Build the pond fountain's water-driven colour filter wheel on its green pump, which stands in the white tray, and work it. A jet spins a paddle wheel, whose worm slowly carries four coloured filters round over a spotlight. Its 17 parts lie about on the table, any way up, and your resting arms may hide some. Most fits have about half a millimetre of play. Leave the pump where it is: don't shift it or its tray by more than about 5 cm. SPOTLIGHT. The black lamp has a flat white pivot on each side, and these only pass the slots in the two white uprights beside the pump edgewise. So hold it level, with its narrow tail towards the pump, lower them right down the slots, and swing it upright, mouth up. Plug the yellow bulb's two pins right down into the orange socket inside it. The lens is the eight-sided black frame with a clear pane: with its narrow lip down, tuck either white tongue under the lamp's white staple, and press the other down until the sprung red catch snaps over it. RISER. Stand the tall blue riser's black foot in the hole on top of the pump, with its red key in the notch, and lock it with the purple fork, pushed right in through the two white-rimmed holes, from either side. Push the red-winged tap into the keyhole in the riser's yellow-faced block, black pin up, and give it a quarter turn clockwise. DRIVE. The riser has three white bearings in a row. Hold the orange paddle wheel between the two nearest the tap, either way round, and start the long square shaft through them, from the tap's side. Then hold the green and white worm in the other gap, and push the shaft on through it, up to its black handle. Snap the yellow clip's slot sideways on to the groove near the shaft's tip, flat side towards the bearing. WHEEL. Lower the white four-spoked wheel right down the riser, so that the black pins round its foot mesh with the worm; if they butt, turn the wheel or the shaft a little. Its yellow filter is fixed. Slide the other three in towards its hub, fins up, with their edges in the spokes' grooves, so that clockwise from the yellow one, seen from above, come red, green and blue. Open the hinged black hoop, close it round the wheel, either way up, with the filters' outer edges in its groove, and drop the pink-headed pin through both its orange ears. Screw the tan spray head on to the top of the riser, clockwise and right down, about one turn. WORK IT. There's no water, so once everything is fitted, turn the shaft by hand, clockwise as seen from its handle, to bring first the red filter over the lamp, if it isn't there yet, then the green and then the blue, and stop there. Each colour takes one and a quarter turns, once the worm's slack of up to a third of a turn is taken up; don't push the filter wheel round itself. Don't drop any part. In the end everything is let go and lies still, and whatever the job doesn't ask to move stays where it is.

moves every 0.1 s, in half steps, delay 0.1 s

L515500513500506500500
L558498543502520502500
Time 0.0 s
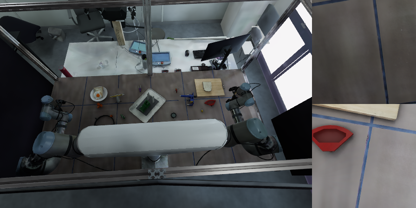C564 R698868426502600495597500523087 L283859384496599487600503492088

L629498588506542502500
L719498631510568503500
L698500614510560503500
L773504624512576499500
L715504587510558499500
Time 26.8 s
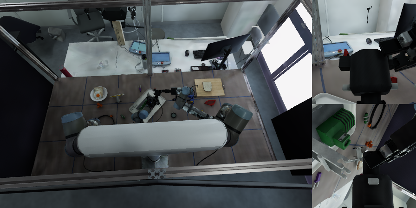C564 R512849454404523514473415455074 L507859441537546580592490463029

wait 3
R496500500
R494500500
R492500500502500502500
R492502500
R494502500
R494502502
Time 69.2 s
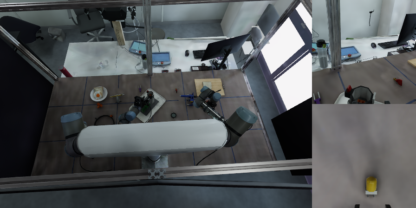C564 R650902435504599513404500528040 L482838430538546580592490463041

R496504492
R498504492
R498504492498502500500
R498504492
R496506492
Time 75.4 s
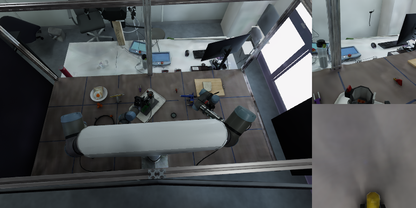C564 R649912434504599512404500529025 L482838430538546580592490463041

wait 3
R502500502
R502502504
R502502504
R500504502
hold
hold
R498502502500500500475
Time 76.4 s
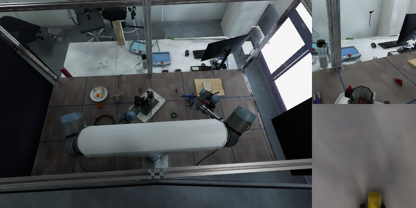C564 R650912434504599512404500529025 L482838430538546580592490463041

R498502502500500500475
R498502500500500500475
hold
R498500500500500500480
R498500500500500500480
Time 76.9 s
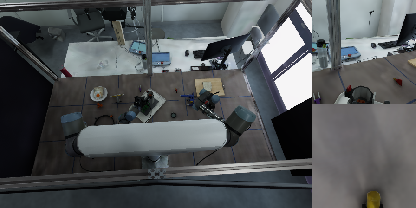C564 R649912434504599513404501529019 L482838430538546580592490463041

R498500500500500500480
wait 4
R500480498
R500460496
R500424496
R502394496
R502408498
R502430498
R502458498
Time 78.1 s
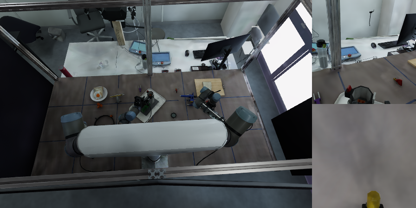C564 R649900434504599513404501529019 L482838430538546580592490463041

R502478498
R504488498
R504494498
R502496498
hold
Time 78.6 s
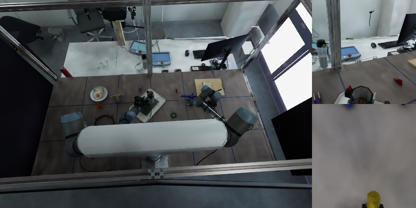C564 R649898434504599513404501529019 L482838430538546580592490463041

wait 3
R480486505506506502490
R459470508510514505490
R425444512519526509490
R397424516525536515490
R379410517529542520490
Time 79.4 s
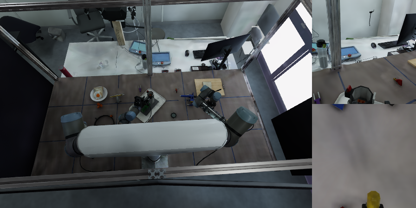C564 R644893435503598517407496536019 L482838430538546580592490463041

R369402518531546524490
R365400518530546528490
R365398520530546530490
R363398520530546534490
R365400520528546538490
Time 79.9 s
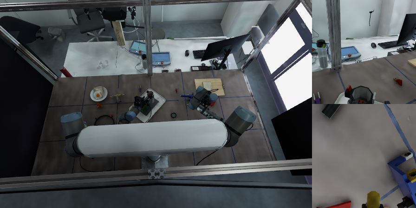C564 R624878438496594533419478555019 L482838430538546580592490463041

R367402518526544540490
R369402518524544541490
R371404518522542543490
R373404519521542545490
R375406519519540547490
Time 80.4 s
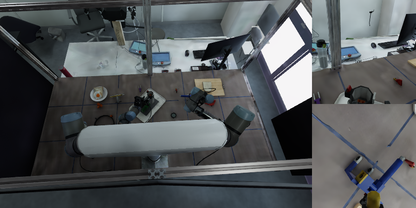C564 R605864441486587547441455567019 L482838430538546580592490463041

R375408517517540549490
R377410517515538551490
R379410515513538553490
R381412515511536555490
R383412515509536555490
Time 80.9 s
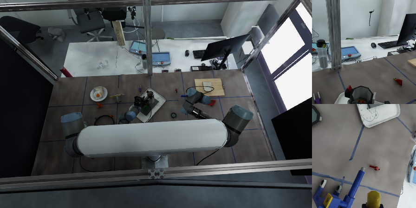C564 R585849444475577559472436572019 L482838430538546580592490463041

R383414515509534557490
R385414515507532556490
R385416515505530556490
R387416515503530558490
R389418516501528558490
